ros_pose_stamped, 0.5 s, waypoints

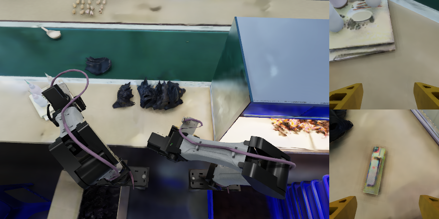R 175 -66 69, 65 -27 -71, -41 -91 -3, 63. L 277 442 96, 52 44 -73, 58 -81 -6, 53. Camera -82 13 810, 44 2 -90, 4 -100 0
right_pose: {position: {x: 0.1747, y: -0.0659, z: 0.0689}, orientation: {x: 0.903, y: -0.198, z: 0.376, w: 0.068}}
right_gripper: {position: 0.0635}
left_pose: {position: {x: 0.2766, y: 0.4419, z: 0.0962}, orientation: {x: -0.889, y: -0.276, z: -0.338, w: 0.140}}
left_gripper: {position: 0.0528}

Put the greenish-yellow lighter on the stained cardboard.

right_pose: {position: {x: 0.1205, y: -0.1147, z: 0.1165}, orientation: {x: 0.958, y: -0.024, z: 0.286, w: -0.022}}
right_gripper: {position: 0.0641}
left_pose: {position: {x: 0.2529, y: 0.2385, z: 0.0840}, orientation: {x: -0.951, y: -0.042, z: -0.302, w: 0.050}}
left_gripper: {position: 0.0521}
